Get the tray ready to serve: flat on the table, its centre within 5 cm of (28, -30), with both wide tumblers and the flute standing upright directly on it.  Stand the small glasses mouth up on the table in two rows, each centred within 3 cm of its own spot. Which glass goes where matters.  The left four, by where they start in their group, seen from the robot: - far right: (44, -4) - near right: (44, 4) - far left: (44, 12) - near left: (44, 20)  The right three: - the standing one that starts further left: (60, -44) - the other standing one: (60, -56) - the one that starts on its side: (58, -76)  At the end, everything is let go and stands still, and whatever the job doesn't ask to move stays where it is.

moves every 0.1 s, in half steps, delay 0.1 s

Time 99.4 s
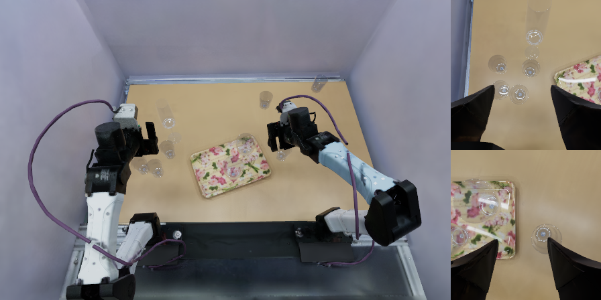C561 R553701369472569567594504535072 L432670358502547588600499498082

R554544473496500489510
R529558487491500491500
R505544494492496494500
R499528497493496496500
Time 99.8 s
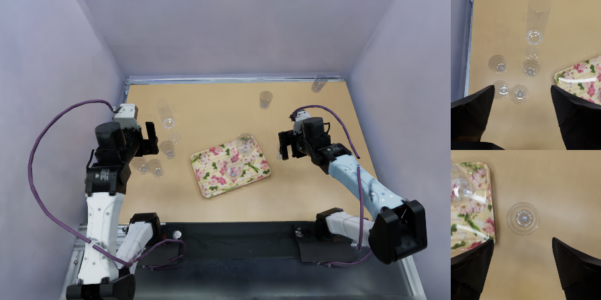C561 R560707366478571567595501530082 L432670358502547588600499498082

R497514496496496498500
R497508496
R496508494496494498500
R497510492496494498500
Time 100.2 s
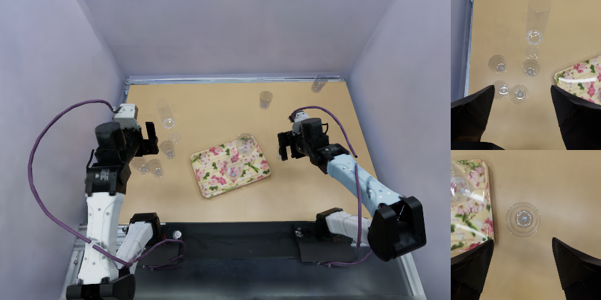C561 R560708367478570568595501530082 L432670358502547588600499498082

R497510492495494497500
R497510492495494497500
R497510492495494497500
R497512492495494497500
R497510492495494497500
R497510492495494497500
R497512492495494497500
R497510492495494497500
R497510492495494497500
R497510492495494497500
R497510492495494497500
R497510492495494497500
R497510492495494497500
R497508492
R499506493
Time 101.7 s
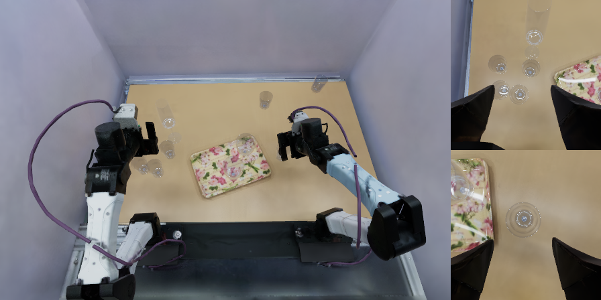C561 R560708367478571567595500532082 L432670358502547588600499498082

R499504493
R499504493
R499504493
R499504493
R493520519504500502500
R485534544510500503500
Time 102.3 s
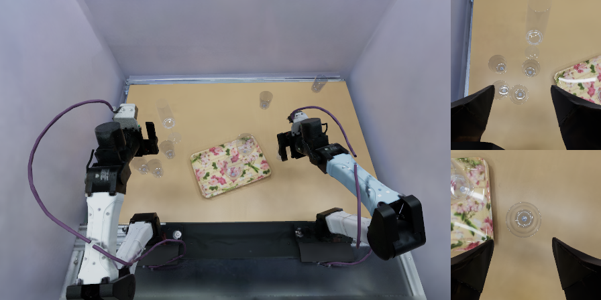C561 R560709367477571567595500532082 L432670358502547588600499498082

R482560554509500504500
R482574554505500503500
R487562545505500503500
R487546536505500503500
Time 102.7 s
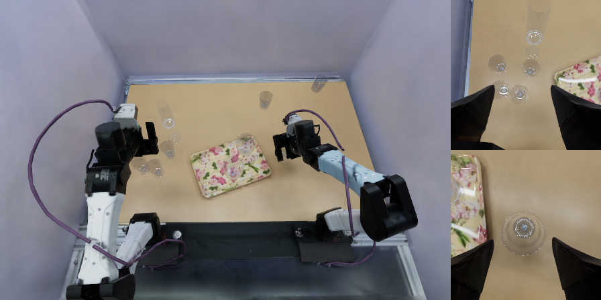C561 R558722372478573565595500532082 L432670358502547588600499498082

R490528524505500503500
R495520515502500501500
R496512509502500501460
R498506504502500501460
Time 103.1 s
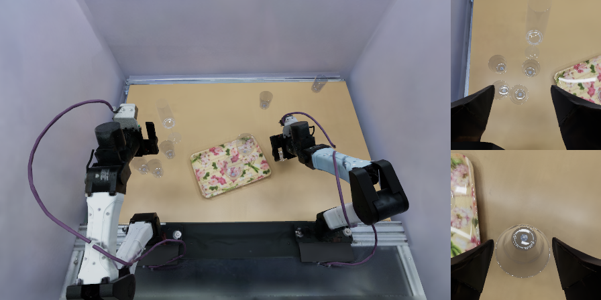C561 R557726375478573565595500532073 L432670358502547588600499498082

R498500504502500501460
R499500502502500501460
R499500502502500501460
R499500502502500501460
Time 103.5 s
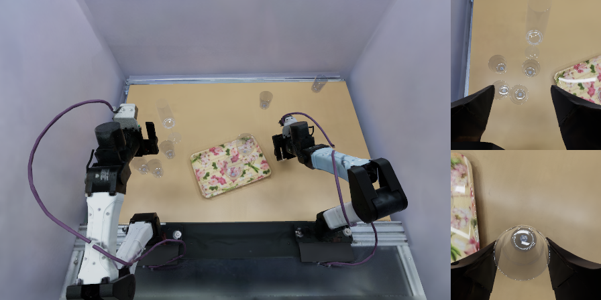C561 R557727375478573565595500532061 L432670358502547588600499498082

R502472496496500498490
R507444490490500497490
R514422538492504498490
R521406593500508500490
R531424645505514503490
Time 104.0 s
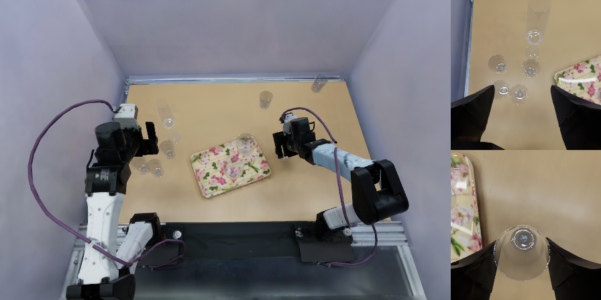C561 R559718380480574564595500530061 L432670358502547588600499498082

R538466662500516500490
R541500656494516499490
R542504655492516498490
R543494657494518499490
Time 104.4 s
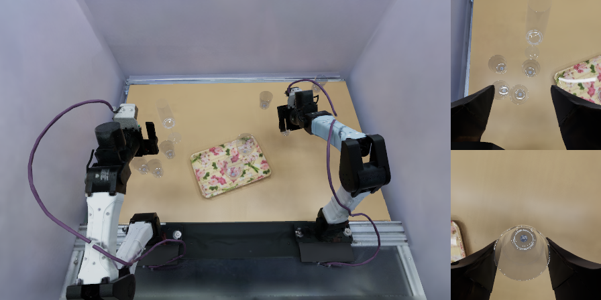C561 R565717406486575565598500521061 L432670358502547588600499498082

R546484659496522498490
R546484664501522498490
R544488663503522499490
R534510629506518501490
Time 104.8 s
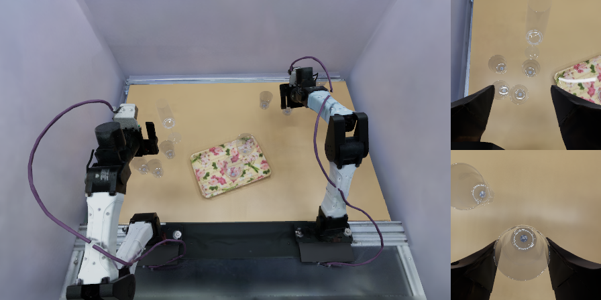C561 R570716435491574567599500513061 L432670358502547588600499498082

R525526597511514501490
R516542539504510500490
R510538521504508500490
R505516516506506501490
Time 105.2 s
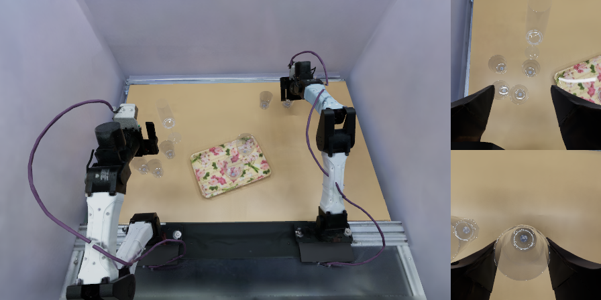C561 R573726444493574567599500510061 L432670358502547588600499498082

R504506511506504501490
R503506508
R504506504
R504504504
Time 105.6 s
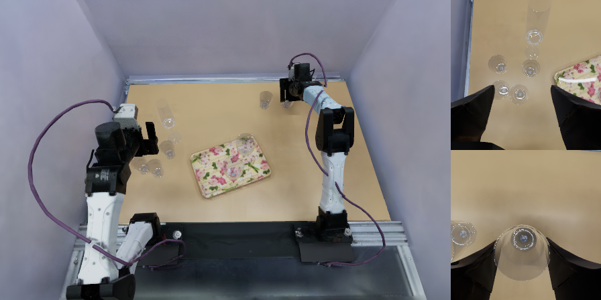C561 R573726445493573568599500510061 L432670358502547588600499498082

R504502504
R504502504
R504502502
R504502502
R503502504
R504502504
R504500504
R504500504
R504500504
R504500504
R504500504
R503500504
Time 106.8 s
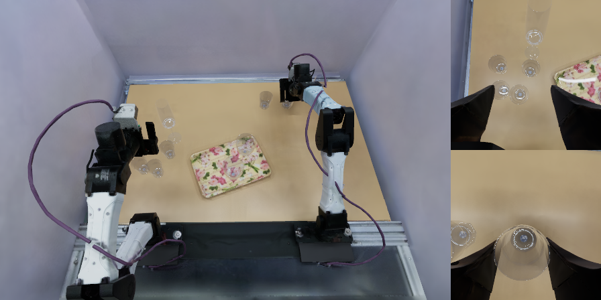C561 R572726445493573568599500510061 L432670358502547588600499498082

R504500502
R504502502
R504502500
R504502500
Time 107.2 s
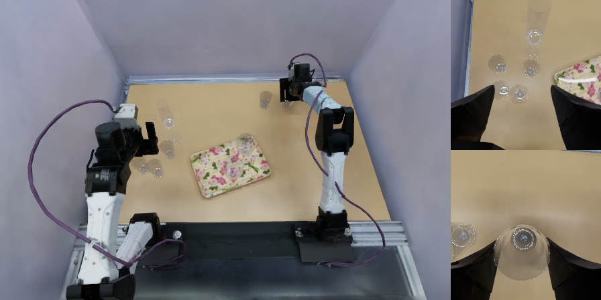C561 R573726446494572569600500509061 L432670358502547588600499498082

R504502500
R504502500
R504502500
R504502500
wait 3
R503500499500502500523
R503500499500500500523
R503500499500500500522
hold
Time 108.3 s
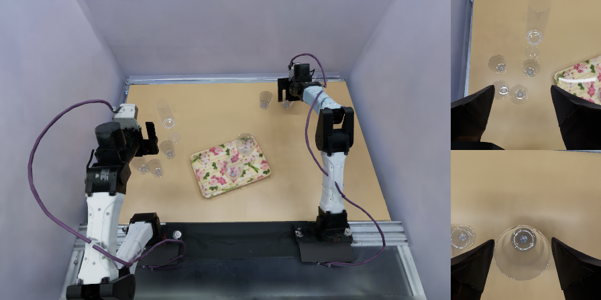C561 R573726446494572569600500508082 L432670358502547588600499498082

hold
R500502496
R500502496
R503468475502502501500
R509434455504504500500
R519380431515506501500
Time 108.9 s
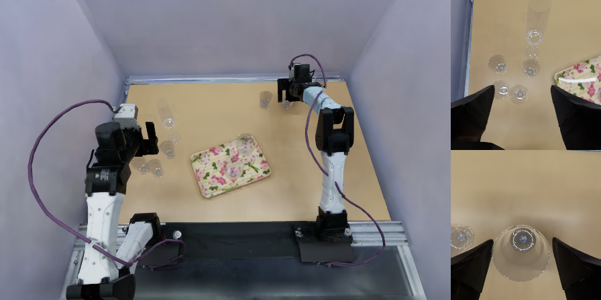C561 R573730443495574567600500508082 L432670358502547588600499498082

R527306428530508502500
R560260460559514502500
R587254496578520501500
R620336546583528499500
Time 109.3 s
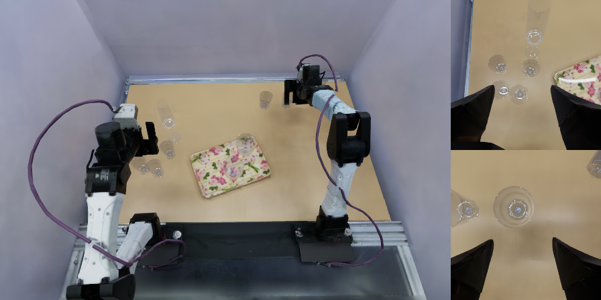C561 R580705433498562578600500503082 L432670358502547588600499498082

R640422583578532496500
R635500610565530494500
R625542622555528494500
R595564614541520494500
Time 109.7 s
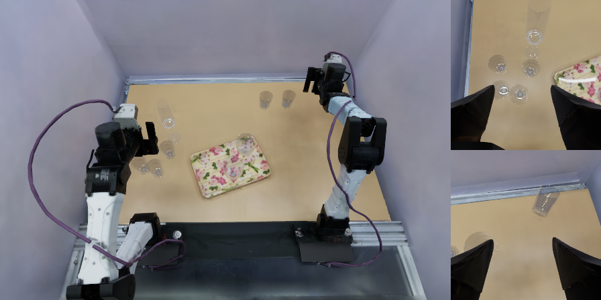C561 R602704445514537592599500485083 L432670358502547588600499498082

R574558608534516495500
R543520588527508495500
R523496571521502497500
R509470545517500497500
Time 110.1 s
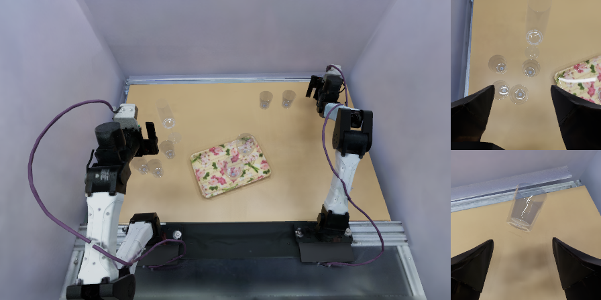C561 R611723456520533592598499479083 L432670358502547588600499498082

R503458530514498498500
R501460521513498497500
R500462518510498498500
R500462518510498498500
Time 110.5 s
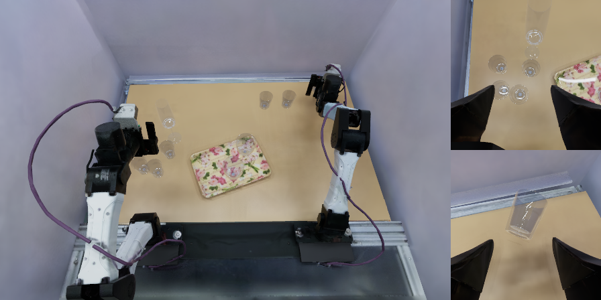C561 R612722458520530593598499479083 L432670358502547588600499498082

R501464516510498498500
R499466515510498498500
R499466515508498497500
R499468515508498497500
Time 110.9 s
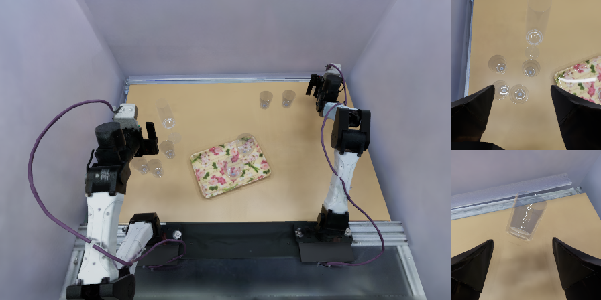C561 R612721458521530593598499479083 L432670358502547588600499498082

R500468513507498499500
R499468515507498499500
R499468515507498499500
R499468515507498499500
R500470513507498499500
R500470513507498499500
R499474511507498499500
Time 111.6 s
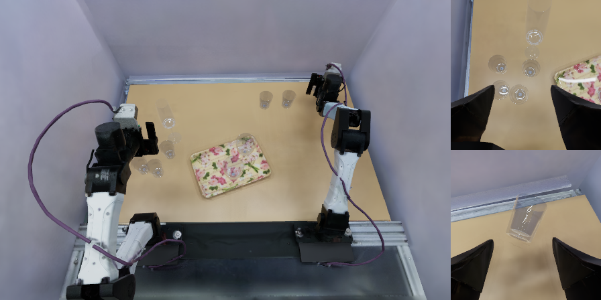C561 R612720459521529594598499479083 L432670358502547588600499498082

R498480508
R498480508
R498480508
R498480508
R498480508
R498480508
R498480508
R498482508
R499486506
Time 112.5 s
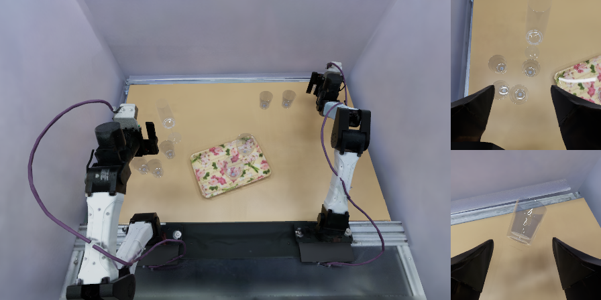C561 R612719459521527594598500479083 L432670358502547588600499498082

R500492504
R499494502
R499494502
R499496502
R499496502
R514516512497514510500
R528536520495526520500
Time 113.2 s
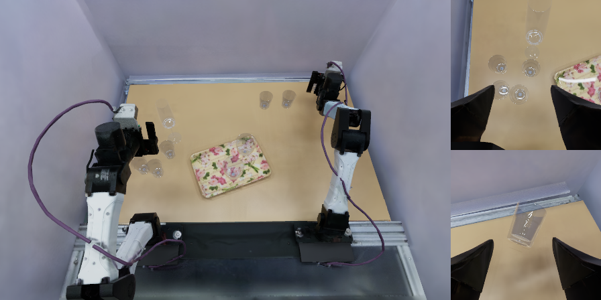C561 R612718460521526594598500479083 L432670358502547588600499498082

R535556542495530524500
R539582548492530525500
R532594547490522520500
R526594542489516513500
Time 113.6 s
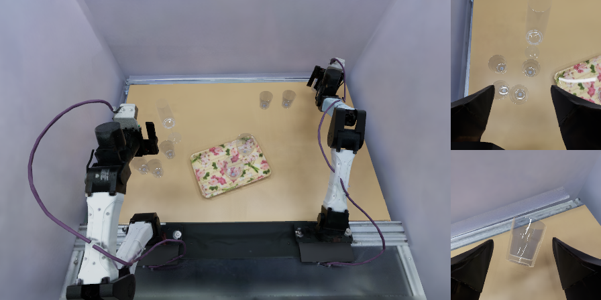C561 R616723470529525593594511468083 L432670358502547588600499498082

R519576529489510508500
R515554523492506503500
R510536516495504502500
R510524512
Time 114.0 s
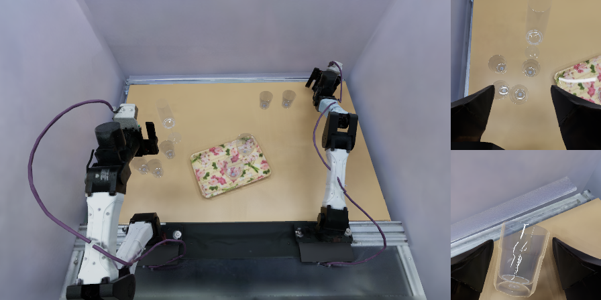C561 R618731476530526592593513465083 L432670358502547588600499498082

R507520504495504502460
R506522496493504501460
R504522493493504501460
R504522493493504501460
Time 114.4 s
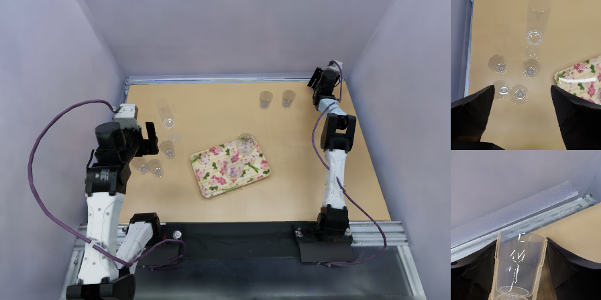C561 R619731477531525592593513465063 L432670358502547588600499498082

R504522493493504501460
R504522493493504501460
R502480487496502498490
R500438482501502498490
R488414443506496492490
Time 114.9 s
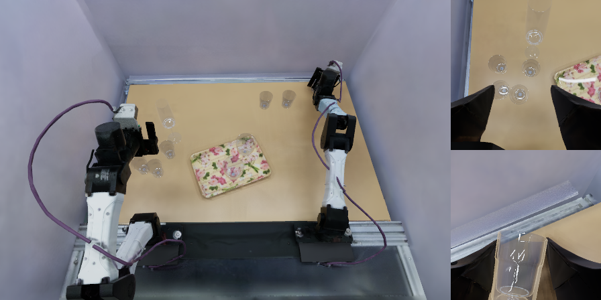C561 R619731477531525592593513465063 L432670358502547588600499498082

R475388407513490487490
R466394365514486485490
R462396352520484483490
R459412344520484483490
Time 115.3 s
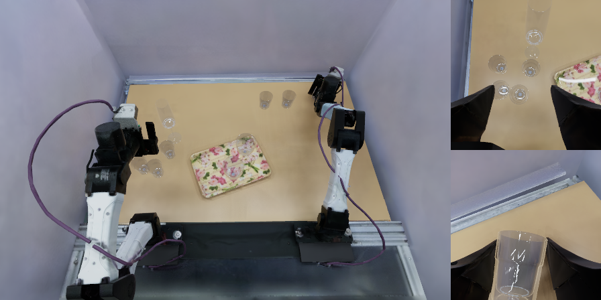C561 R615727456529530591594509467063 L432670358502547588600499498082

R459428339518484482490
R459436339516484481490
R459438339515482483490
R460438342517484484490
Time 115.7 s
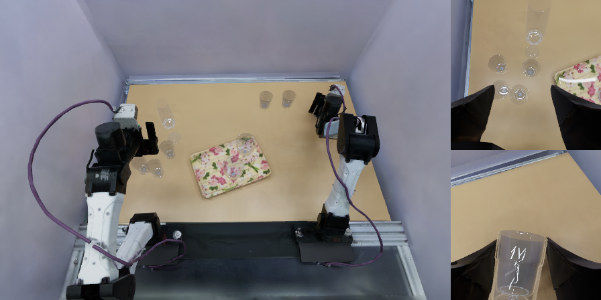C561 R610727428526530592596504472063 L432670358502547588600499498082

R458438345519484485490
R468466379518486487490
R475498412514490489490
R484522456511492492490
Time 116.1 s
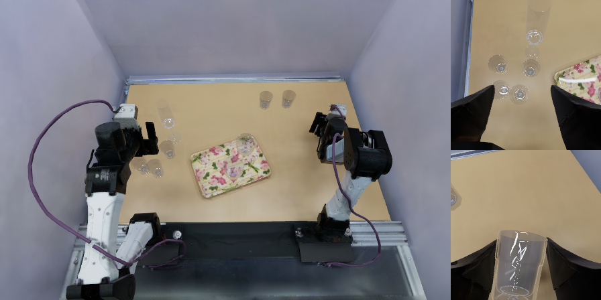C561 R605724406523526594597501476063 L432670358502547588600499498082

R488538474505494494490
R490542484500494496490
R489538486497494496490
R490518488499494497521
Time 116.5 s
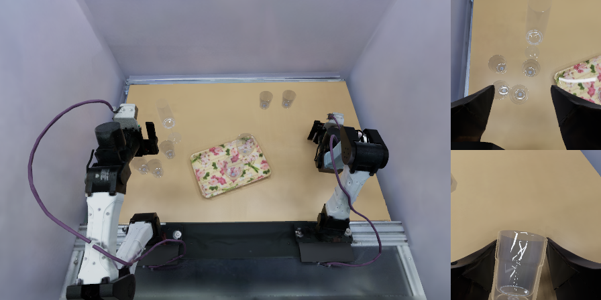C561 R605731403523526594597500477063 L432670358502547588600499498082

R491512487497494496521
R489514486495494497520
R489512486496494498500
R489512486496494498500
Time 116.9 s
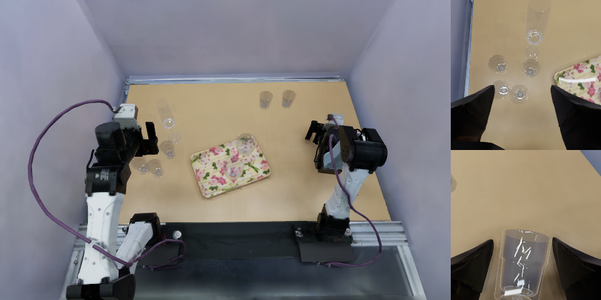C561 R605731404523525594597500477082 L432670358502547588600499498082

R489512486496494498500
R489512486495494497500
R491546455454508508500
R494578428412520516500
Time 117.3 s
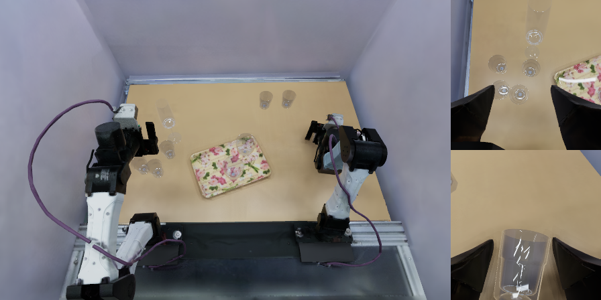C561 R605732403522527594597500477082 L432670358502547588600499498082

R489564414385524525500
R483540409373524531500
R474528404365516538500
R468510402360510544500
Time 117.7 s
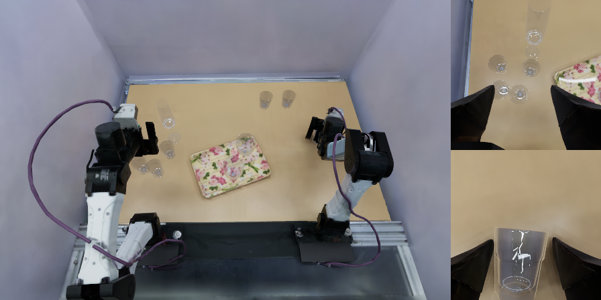C561 R605735401525558577595499470082 L432670358502547588600499498082

R467490404356508547500
R467476404352506551500
R472478417356504551500
R475486420358504552500
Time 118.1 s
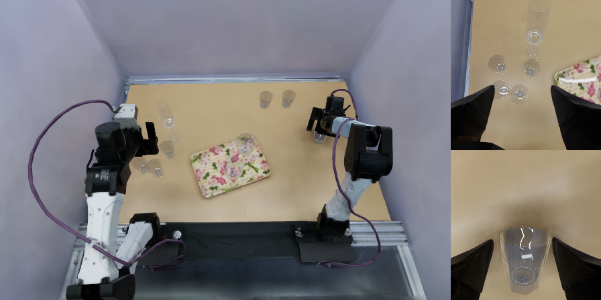C561 R604731404518584552595499469082 L432670358502547588600499498082

R488496443383504542500
R495498469410504533500
R493496461432504524500
R484500438451502518500
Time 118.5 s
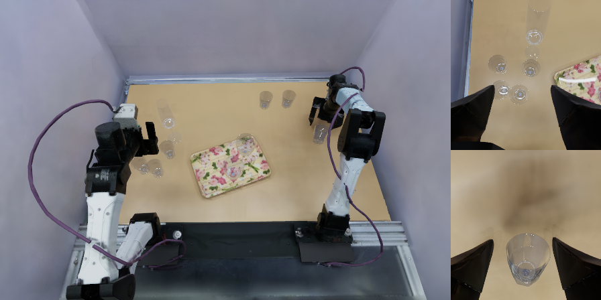C561 R607731411507597522594500467082 L432670358502547588600499498082

R477498415460502514500
R480490432471500510500
R485490454481500506500
R488490465487500505500
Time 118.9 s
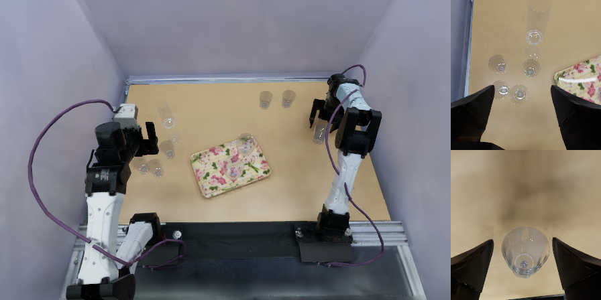C561 R605732404504599510594499467082 L432670358502547588600499498082

R488490470488500505500
R490490471488500505500
R490490471488500505500
R490490471489502504500
R490490471489502504500
R490490471489500504500
R490490471489500504500
R490490471489500504500
R490490471489500504500
R490490471489500504500
R491490473489500504500
R491490478492500503500
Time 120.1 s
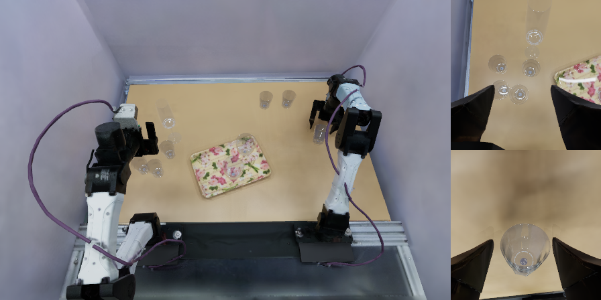C561 R605732403503600507594499467082 L432670358502547588600499498082

R494490486
R495490491
R496492494
R496492496
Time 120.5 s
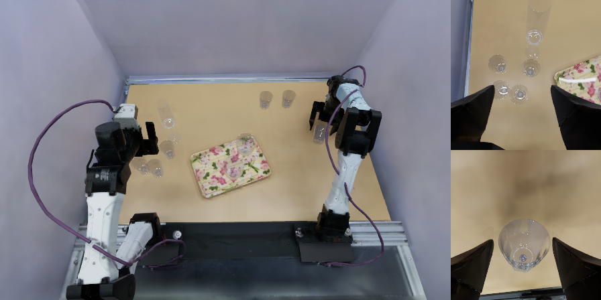C561 R605732401503600505594499467082 L432670358502547588600499498082

R497492496
R496492496
R497492496
R499502497501514503492
R500514500504526502492
R501514498504524502460
R503510499504518502460
R503496508506510501460
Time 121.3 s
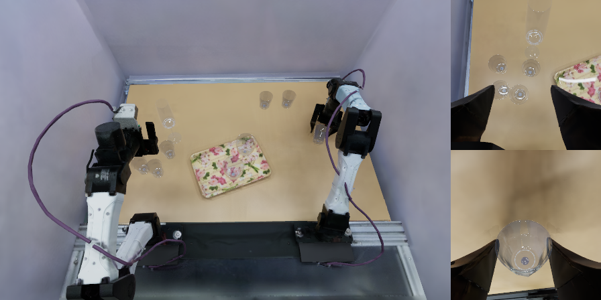C561 R604734400502600503591499459061 L432670358502547588600499498082

R502494510506506501460
R502494510505504498460
R502494510505504498460
R504454511508502497490
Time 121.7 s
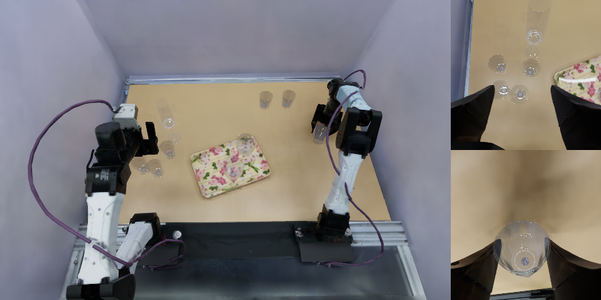C561 R604734400502600503591500458061 L432670358502547588600499498082

R507412512509502495490
R532388563542496478490
R555370614577492462490
R564372632599490453490
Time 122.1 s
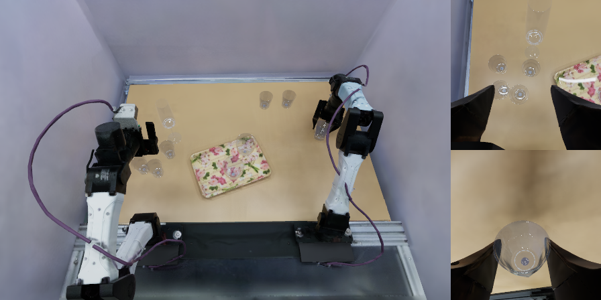C561 R606726405505599514591501458061 L432670358502547588600499498082

R568378643613488447490
R564386641618488447490
R560386639620488448490
R555378637622486451490
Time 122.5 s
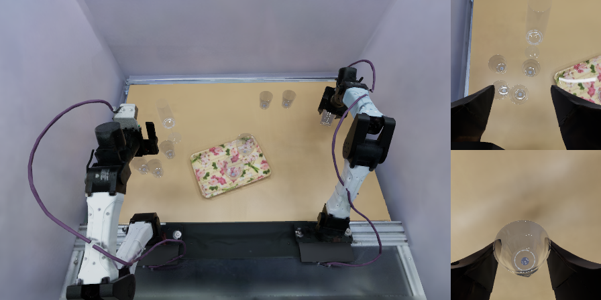C561 R612717417520581556593501464061 L432670358502547588600499498082

R550360634628484454490
R550352623631486456490
R549346613634486455490
R546366601629486457490
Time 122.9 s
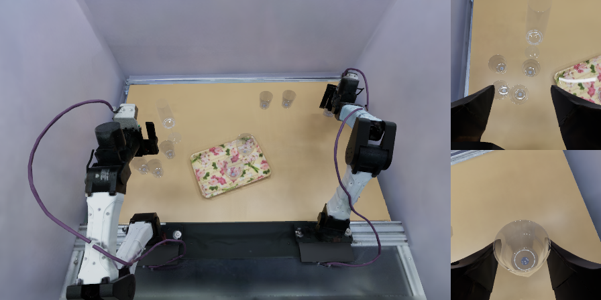C561 R617712428526548584595501470061 L432670358502547588600499498082

R544392591623486458490
R537470570591490469490
R530542544560494478490
R516560521537496485490
